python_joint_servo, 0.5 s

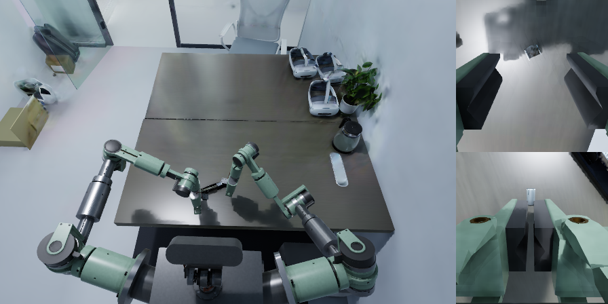R joints 151 -98 -108 -74 29 121 -24, 426 -47 72, 5 9 -99, 96 -28 2, 4. L joints 2 78 9 -103 -83 71 -21, 360 110 41, 0 0 -100, -99 -10 0, 47. Camera -124 -50 1249, 56 2 -83, 4 -100 1
right.servo_j([2.643, -1.708, -1.893, -1.298, 0.507, 2.103, -0.421])
right.gripper.move(0.004)
left.servo_j([0.033, 1.354, 0.162, -1.791, -1.453, 1.232, -0.368])
left.gripper.move(0.047)

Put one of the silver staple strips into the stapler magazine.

right.servo_j([2.704, -1.750, -1.840, -1.112, 0.314, 2.004, 0.057])
right.gripper.move(0.000)
left.gripper.move(0.048)
